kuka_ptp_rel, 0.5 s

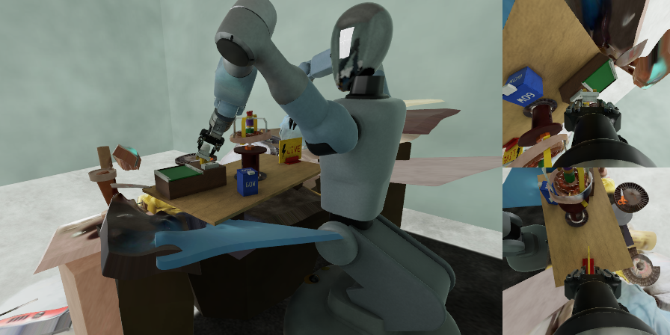R joints -85 -62 23 73 83 4 -74, 504 -382 815, 7 25 -96, 97 -25 0, 25. L joints -107 -42 133 -124 79 -27 8, 525 212 787, 70 -18 -70, 61 65 45, 44. Camera -327 901 1052, 63 -72 -29, -75 -66 -1

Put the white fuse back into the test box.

R: GRIP(24.7)
L: PTP_REL {A1 4.68, A2 3.08, A3 -3.62, A4 -3.61, A5 -16.36, A6 11.47, A7 16.54}
L: GRIP(0.0)
